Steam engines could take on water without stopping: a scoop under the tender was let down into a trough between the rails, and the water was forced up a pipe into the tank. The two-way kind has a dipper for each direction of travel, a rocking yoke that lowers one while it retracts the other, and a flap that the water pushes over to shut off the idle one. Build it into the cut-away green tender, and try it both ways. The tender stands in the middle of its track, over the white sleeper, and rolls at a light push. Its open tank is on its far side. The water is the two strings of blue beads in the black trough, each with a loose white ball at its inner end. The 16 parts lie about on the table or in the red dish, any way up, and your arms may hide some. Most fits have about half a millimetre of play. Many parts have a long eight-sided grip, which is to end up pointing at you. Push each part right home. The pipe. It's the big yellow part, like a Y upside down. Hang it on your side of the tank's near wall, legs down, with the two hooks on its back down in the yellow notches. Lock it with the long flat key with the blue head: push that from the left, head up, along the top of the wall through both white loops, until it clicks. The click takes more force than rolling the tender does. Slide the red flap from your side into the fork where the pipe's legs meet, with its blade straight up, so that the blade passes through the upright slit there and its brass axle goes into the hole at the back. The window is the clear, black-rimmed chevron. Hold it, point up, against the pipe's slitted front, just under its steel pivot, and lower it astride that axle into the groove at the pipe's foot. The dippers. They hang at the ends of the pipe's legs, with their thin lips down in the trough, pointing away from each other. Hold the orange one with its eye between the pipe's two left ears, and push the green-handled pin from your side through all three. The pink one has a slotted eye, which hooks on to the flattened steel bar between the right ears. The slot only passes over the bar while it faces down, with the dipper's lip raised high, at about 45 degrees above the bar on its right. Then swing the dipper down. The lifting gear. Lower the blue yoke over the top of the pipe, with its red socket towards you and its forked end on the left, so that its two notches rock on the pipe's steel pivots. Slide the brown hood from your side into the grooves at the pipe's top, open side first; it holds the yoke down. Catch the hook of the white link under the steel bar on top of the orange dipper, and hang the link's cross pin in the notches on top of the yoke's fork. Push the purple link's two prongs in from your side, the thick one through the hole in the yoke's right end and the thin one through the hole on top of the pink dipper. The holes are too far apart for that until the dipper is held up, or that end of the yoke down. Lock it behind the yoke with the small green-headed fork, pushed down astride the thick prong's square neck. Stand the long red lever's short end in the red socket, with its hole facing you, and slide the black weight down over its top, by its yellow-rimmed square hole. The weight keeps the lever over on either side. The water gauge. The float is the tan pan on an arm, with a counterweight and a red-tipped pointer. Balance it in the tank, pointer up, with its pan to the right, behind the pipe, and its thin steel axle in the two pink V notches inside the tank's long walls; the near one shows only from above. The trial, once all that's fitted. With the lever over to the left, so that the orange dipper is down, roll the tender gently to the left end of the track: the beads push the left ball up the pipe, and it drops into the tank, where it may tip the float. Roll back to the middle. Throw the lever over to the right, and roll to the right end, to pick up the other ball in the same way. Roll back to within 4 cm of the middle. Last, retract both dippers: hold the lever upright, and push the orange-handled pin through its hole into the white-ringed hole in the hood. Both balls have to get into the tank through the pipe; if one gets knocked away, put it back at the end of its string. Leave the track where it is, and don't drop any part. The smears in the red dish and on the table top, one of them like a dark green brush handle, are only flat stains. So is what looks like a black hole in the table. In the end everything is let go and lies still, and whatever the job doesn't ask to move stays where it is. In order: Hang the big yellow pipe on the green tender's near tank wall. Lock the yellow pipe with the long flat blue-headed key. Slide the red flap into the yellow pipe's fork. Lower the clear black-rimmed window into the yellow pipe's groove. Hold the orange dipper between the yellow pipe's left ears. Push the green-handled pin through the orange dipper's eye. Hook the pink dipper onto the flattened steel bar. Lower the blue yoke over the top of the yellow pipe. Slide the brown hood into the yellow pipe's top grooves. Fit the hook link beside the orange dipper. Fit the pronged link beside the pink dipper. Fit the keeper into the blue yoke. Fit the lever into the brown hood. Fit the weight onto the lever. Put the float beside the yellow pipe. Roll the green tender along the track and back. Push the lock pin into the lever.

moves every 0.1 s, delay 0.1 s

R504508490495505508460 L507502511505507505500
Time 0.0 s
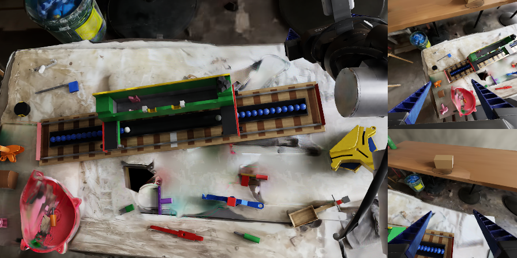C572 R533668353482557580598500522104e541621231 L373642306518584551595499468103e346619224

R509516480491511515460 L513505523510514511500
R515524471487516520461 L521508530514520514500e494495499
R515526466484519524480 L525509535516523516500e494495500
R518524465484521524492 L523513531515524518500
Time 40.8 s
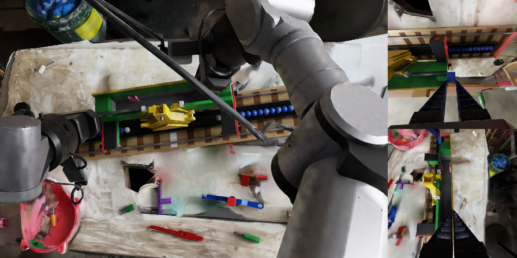C572 R468685333442582496492499600004e519601274 L408683317496586550400500492023e354595273

L502501498
L503501499
L504501499
L505501499e506496507
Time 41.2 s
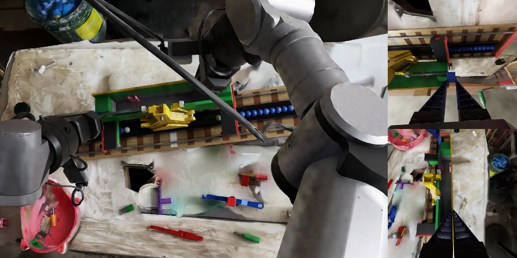C572 R468685333442582496492499600004e519601274 L409684317496586551400500493023e354595272

L506500499e507494508
L506499501
L506500500
L505500500
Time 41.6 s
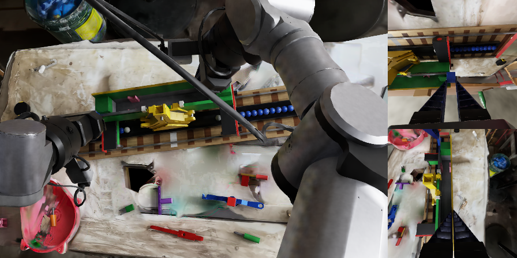C572 R468685333442582496492499600004e519601274 L410684317496586551400500493023e356594274

L506500500
L506500501
L506500501e507494508
L505500500e506494507
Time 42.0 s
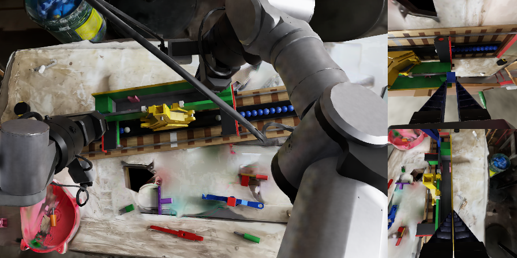C572 R468685333442582496492499600004e519601274 L411684317496586551400500492023e357594275

L504499500
L503500500
L503500500
L503500500
L503500499
L503500499
L502500499
L502500500
L502500500
L502500499
L502500499
L502500500
L509500500
L517500501
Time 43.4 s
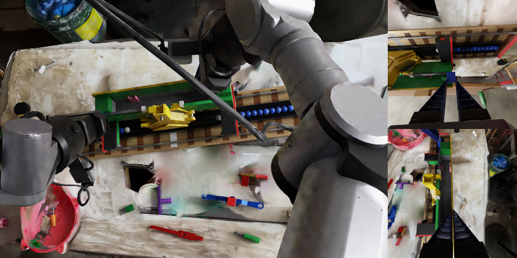C572 R468685333442582496492499600004e519601274 L412684317496586551400500493023e359593276

L520500502
L519499502
L519499502e519498511
L519500502e520497511
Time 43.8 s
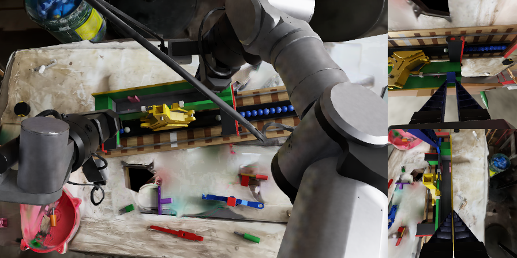C572 R468685333442582496492499600004e519601274 L419684317496586551400500492023e364595279

L519500503
L518500502
L519499502
L519499502e521497508
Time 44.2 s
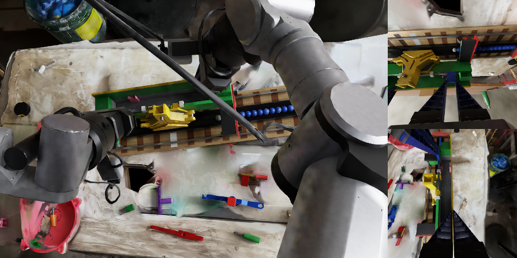C572 R468685333442582496492499600004e519601274 L426684318496586551400500493023e372595282

L519499502e522495509
L519499502
L518500502
L517500501
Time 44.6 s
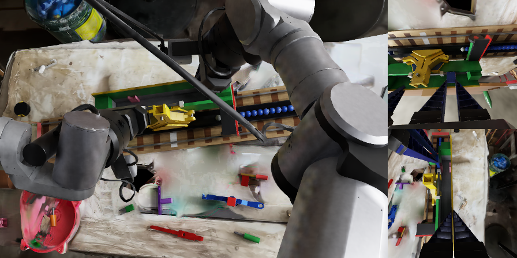C572 R468685333442582496492499600004e519601274 L433684319496586551400500493023e379594284

L511499501e513495505
L506499500e508494504
L505499500
L505499500
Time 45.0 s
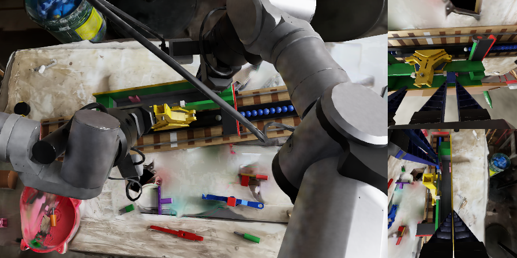C572 R469685333443582496492499600004e519601274 L435684319495586551400499492023e383593285

L505499500
L505499500
L505499500
L505499500
L505499500
L505499500
R498501500 L504499500
R498501500 L504499500
R498501500 L504499500
R498501500 L504499500
R498501500 L504499500
R498501500 L504500500
R497501500 L504499500
R497501500 L503499500
R497501500 L503500499
R497501500 L503499500
R497501500 L503499500
R497501500500500500516 L503499499500500499514
R497501500500500500516 L503499499500500499508
R498500499500500500511 L501500500500500500505
